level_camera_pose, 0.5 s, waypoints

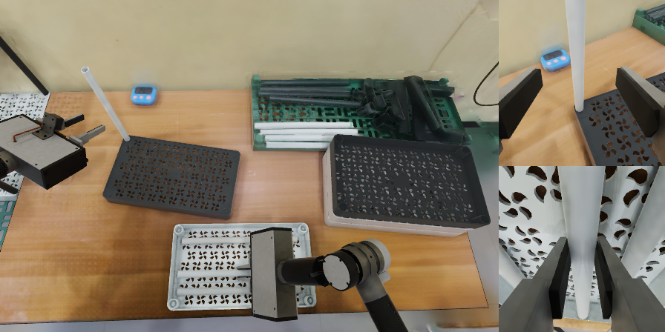R 17 691 77, -44 89 9, 2 11 -99, 13. L -310 545 355, 42 47 78, 88 0 -48, 48. Camera 718, 4 90 44, 100 -5 0
R504673269456589509502511401013 L422636339542547578588500452048

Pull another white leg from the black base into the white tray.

R504673270456589509502511401028 L422636339542547578588500452049
